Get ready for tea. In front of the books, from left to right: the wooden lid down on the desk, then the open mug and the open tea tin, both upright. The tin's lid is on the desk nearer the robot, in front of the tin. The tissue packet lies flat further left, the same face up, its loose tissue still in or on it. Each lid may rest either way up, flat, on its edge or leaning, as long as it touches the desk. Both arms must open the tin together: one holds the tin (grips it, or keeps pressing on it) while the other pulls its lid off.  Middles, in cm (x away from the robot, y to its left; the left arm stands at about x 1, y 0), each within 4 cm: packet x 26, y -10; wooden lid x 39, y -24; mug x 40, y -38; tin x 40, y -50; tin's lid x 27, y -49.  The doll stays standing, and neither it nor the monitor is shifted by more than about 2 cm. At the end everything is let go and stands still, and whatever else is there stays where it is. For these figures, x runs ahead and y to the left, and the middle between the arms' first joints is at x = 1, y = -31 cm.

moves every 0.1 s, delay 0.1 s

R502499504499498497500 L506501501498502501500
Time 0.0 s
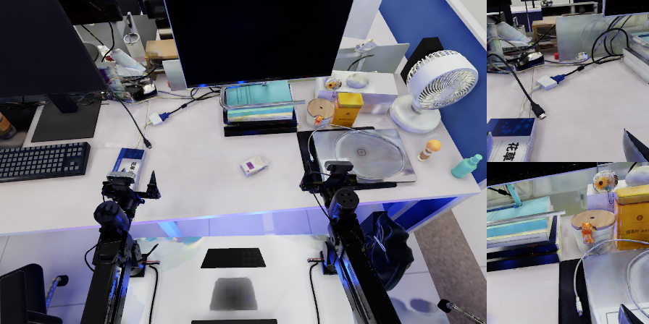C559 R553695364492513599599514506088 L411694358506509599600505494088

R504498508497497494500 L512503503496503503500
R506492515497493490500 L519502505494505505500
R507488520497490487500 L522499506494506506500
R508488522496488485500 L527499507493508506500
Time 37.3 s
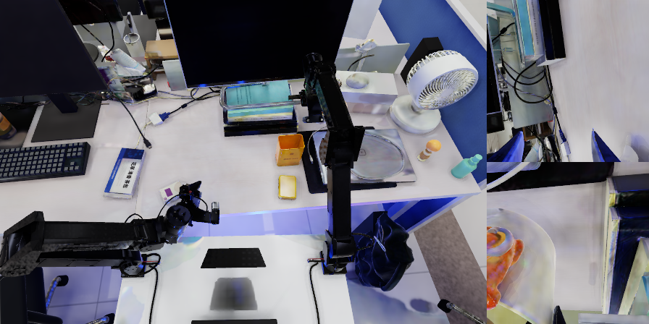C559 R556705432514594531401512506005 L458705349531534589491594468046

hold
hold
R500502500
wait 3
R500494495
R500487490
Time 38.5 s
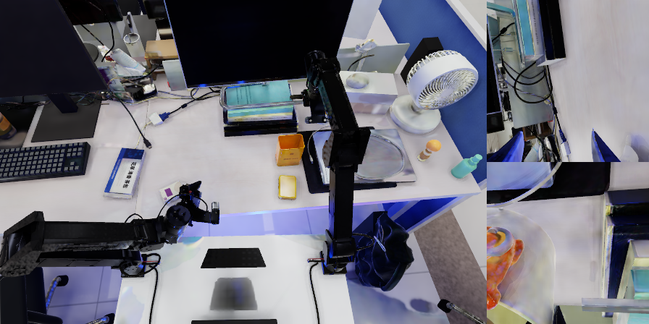C559 R556697425514594531401513506005 L458705349531534589491594468046

R484472464
R481478468501500500496
R484486476
R480490479500499500496
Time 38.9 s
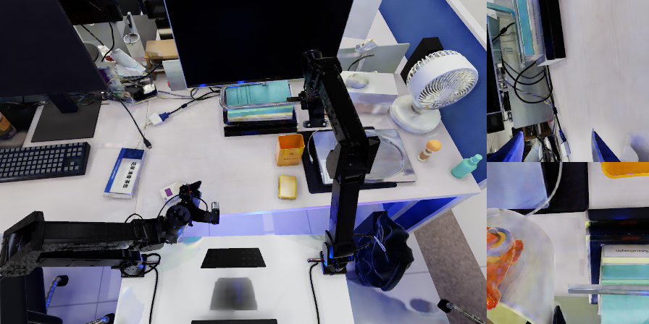C559 R550687412514594532401513505005 L458705349531534589491594468046

R475491479500498500496
R473492478
R468495480500498501496
R468498482500498500496
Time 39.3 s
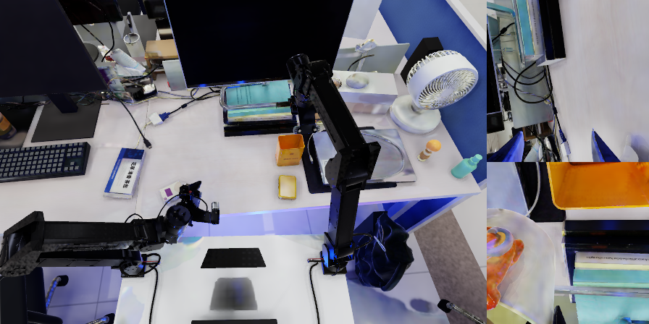C559 R540684405513594532401513501005 L458705349531534589491594468046

R467499482500498500496
R478499488
R478499489500499500496
R474499488
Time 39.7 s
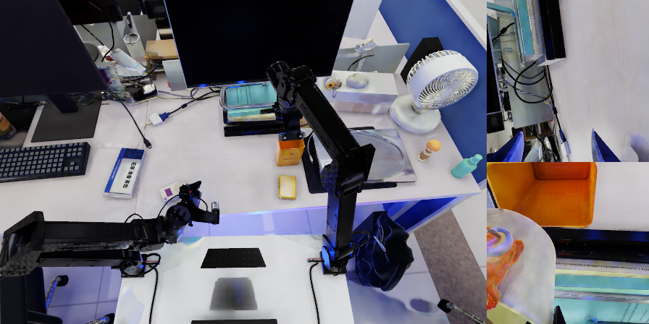C559 R529684399511594533401513498005 L458705349531534589491594468046

R465499485500498500496
R475500489
R477502492
R473502493
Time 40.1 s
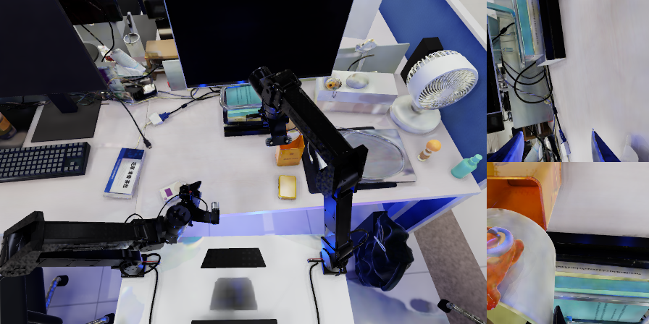C559 R518683395510594534401513495005 L458705349531534589491594468046

R463502490
R474502491
R478505494
R475508496499502498496
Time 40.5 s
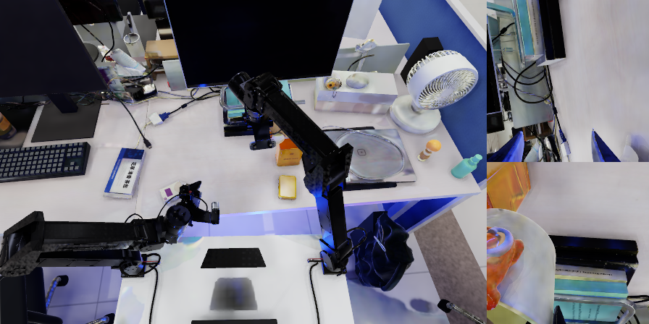C559 R506683392510594534401512495005 L458705349531534589491594468046

R469510495
R469517495498502499496
R474522499498504499496
R481522501499504498496
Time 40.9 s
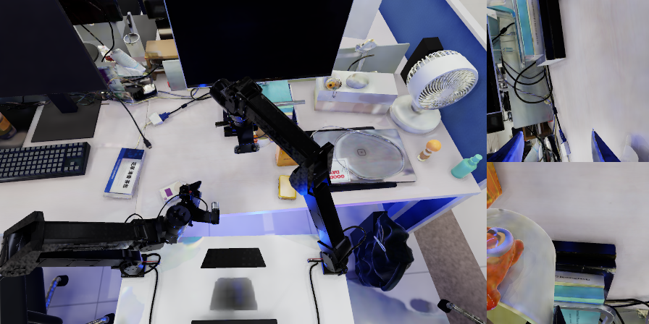C559 R494688391511594534401513496005 L458705349531534589491594468046

R486526501499505498496
R487529502499506498496
R491525503499505498496
R495529501498506498496
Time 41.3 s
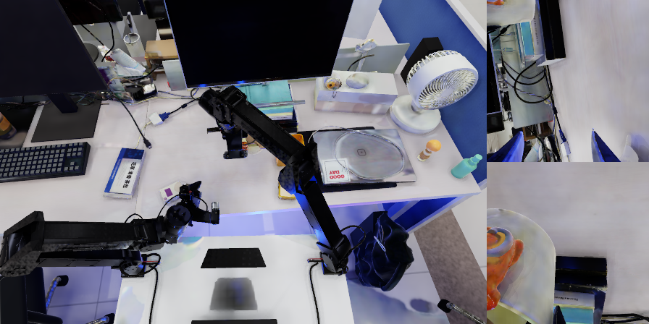C559 R488698392514594532401515501005 L458705349531534589491594468046

R498531501499507498496
R501535501498508498496
R502536500498507498496
R502527500499505499496
